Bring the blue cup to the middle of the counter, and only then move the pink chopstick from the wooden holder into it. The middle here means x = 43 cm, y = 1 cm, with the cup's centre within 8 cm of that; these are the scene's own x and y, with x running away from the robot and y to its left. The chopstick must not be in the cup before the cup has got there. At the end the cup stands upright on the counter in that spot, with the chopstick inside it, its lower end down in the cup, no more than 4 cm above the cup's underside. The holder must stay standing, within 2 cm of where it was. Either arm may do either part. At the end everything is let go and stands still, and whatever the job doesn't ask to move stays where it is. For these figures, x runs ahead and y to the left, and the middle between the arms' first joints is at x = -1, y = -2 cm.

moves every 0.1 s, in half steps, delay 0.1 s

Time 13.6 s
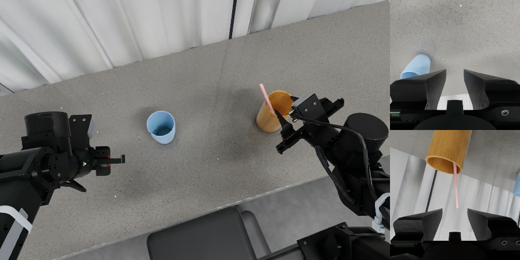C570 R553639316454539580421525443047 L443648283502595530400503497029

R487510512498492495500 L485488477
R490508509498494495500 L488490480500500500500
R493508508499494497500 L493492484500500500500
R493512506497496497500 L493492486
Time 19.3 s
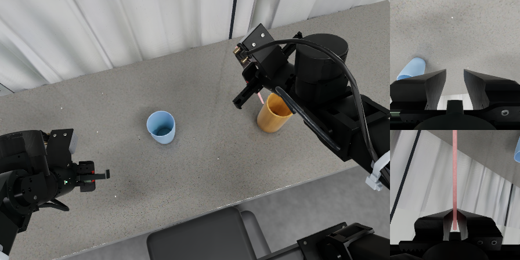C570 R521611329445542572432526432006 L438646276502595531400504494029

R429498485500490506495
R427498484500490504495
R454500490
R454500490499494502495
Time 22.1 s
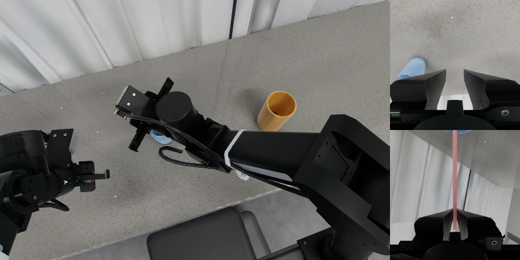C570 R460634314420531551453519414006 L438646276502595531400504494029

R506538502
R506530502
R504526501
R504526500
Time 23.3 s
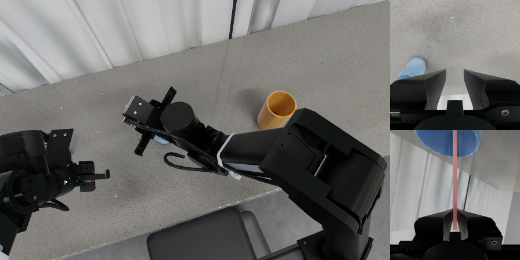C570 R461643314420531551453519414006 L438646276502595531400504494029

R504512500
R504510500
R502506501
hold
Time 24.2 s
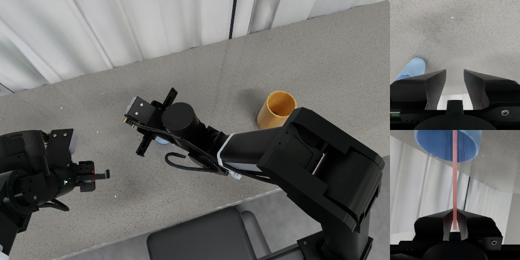C570 R461645314420532550453519414010 L438646276502595531400504494029

R500500500500498500526
R500500500500500500507
hold
hold
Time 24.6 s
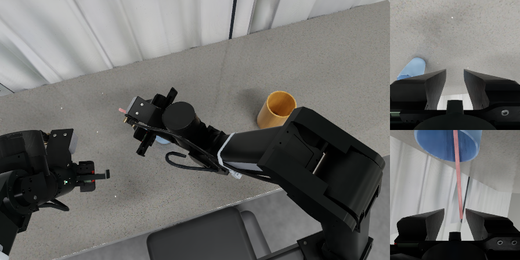C570 R461645314419532550454519413040 L438646276502595531400504494029

hold
R517492490500500500540
R535486477500500500540
R552472471502500501531
R559460472503500503512
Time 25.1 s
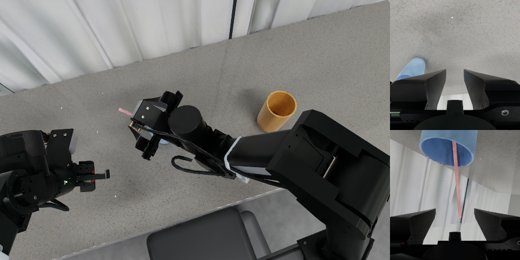C570 R466645311420533550454519413077 L438646276502595531400504494029

R547466478
R557454486
R573440490
R576432498
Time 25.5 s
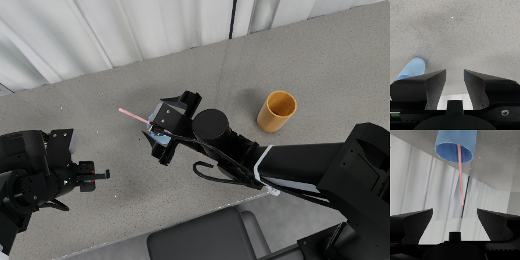C570 R477637307420532550453519414084 L438646276502595531400504494029

R569442499
R540474497
R515494495
R503506493
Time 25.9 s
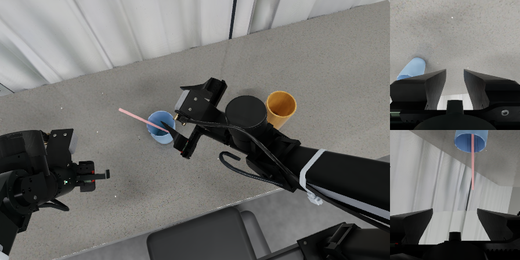C570 R488627308419530551453519414084 L438646276502595531400504494029

R501500496
hold
hold
hold
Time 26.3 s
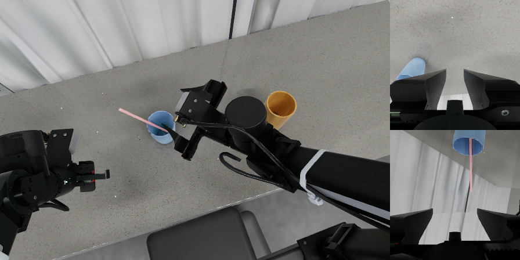C570 R488628308419531550453519414084 L438646276502595531400504494029

hold
hold
hold
hold
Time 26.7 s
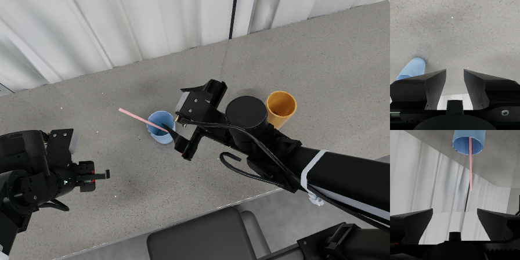C570 R488627307419531550454519413084 L438646276502595531400504494029

hold
hold
hold
hold
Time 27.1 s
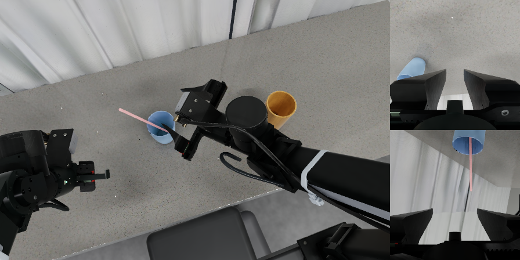C570 R488627307419531550454519413084 L438646276502595531400504494029

hold
hold
hold
hold
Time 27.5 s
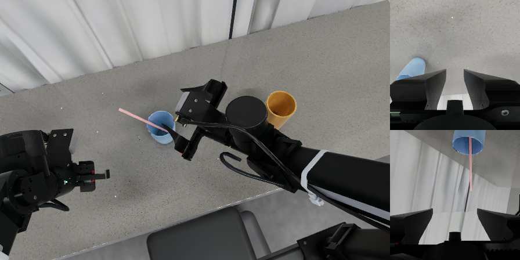C570 R488627307419531550454519413084 L438646276502595531400504494029

hold
hold
hold
hold
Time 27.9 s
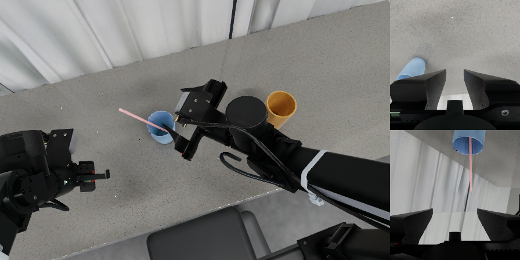C570 R488627307419531550454519413084 L438646276502595531400504494029

done
